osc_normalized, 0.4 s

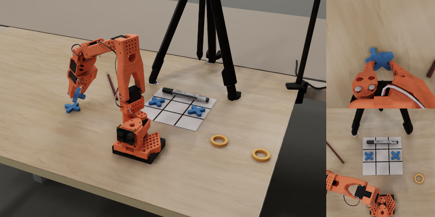R 77 240 51, 13 37 -92, 92 -38 -2, 26. Camera -677 -368 565, 78 36 -51, 42 -91 0

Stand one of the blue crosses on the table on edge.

[-0.157, 0.127, 0.016, 0.403, -0.133, 0.207, 0.78]
